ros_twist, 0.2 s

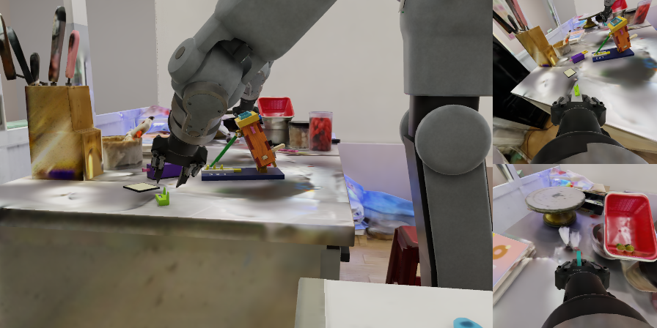R 554 -537 56, 22 -61 -76, -94 -33 0, 13. L 539 316 55, 43 -63 -64, -90 -35 -27, 33. Camera 256 1110 236, 17 -97 -18, -99 -17 0

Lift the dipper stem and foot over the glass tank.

right_twist: {linear: {x: 0.000, y: 0.000, z: 0.000}, angular: {x: 0.00, y: 0.00, z: 0.00}}
right_gripper: {position: 0.000}
left_twist: {linear: {x: 0.006, y: 0.012, z: -0.015}, angular: {x: -0.58, y: 0.31, z: 0.25}}
left_gripper: {position: 0.034}
